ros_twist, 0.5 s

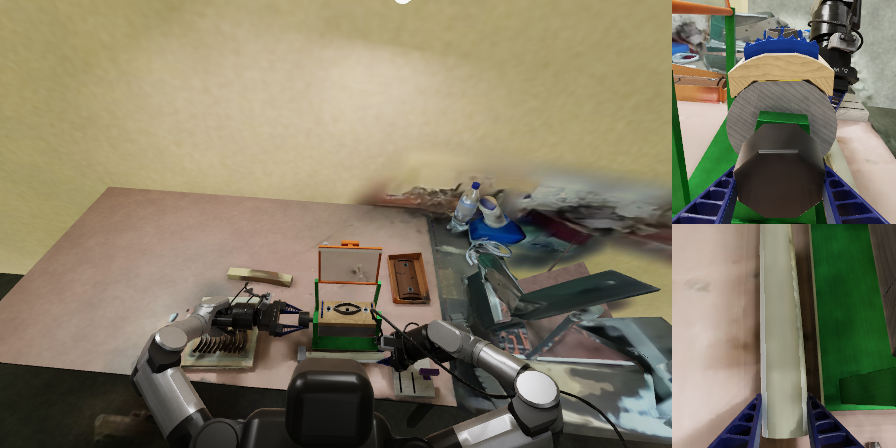R 321 -187 21, 5 64 -76, 100 0 6, 30. L 405 73 106, 0 -100 0, -100 0 10, 54. Camera -91 -22 1077, 70 -1 -71, 2 -100 3

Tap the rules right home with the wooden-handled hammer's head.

right_twist: {linear: {x: -0.079, y: 0.000, z: 0.001}, angular: {x: 0.00, y: 0.01, z: -0.06}}
right_gripper: {position: 0.012}
left_twist: {linear: {x: 0.000, y: 0.000, z: 0.000}, angular: {x: 0.00, y: 0.00, z: 0.00}}
left_gripper: {position: 0.030}
